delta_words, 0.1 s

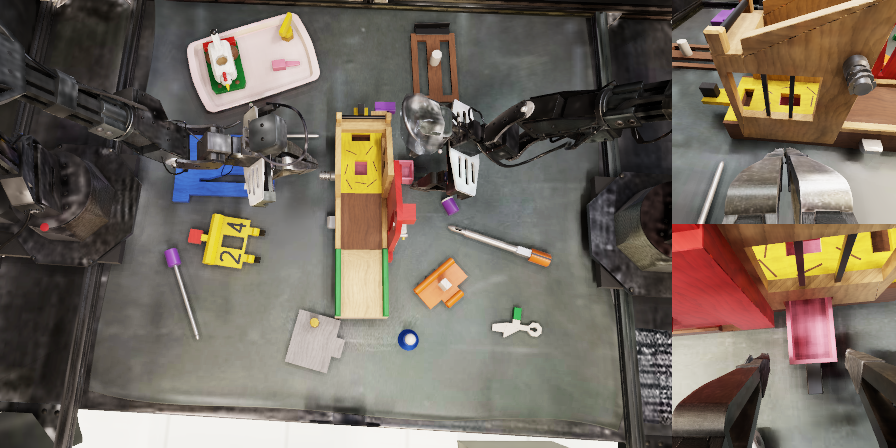R 128 823 306, -63 78 -2, 6 7 100, 50. L -44 815 310, 83 55 7, 8 0 -100, 0. Camera 863, 0 97 25, 100 0 0

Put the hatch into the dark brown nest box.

R right 9 up 19 away 2 tipaway 1 ccw 1 open 1 L left 26 up 12 near 23 cw 5
